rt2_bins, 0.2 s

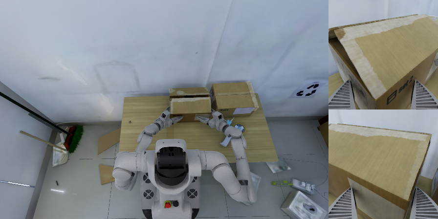R 460 -271 117, 75 46 -47, 52 -85 0, 120. L 467 -53 115, 68 -56 -47, -64 -77 -1, 120. Camera -198 15 1373, 48 1 -87, -1 -100 -2

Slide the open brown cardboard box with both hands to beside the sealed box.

0 133 129 127 128 128 128 2 131 129 129 128 128 128 2
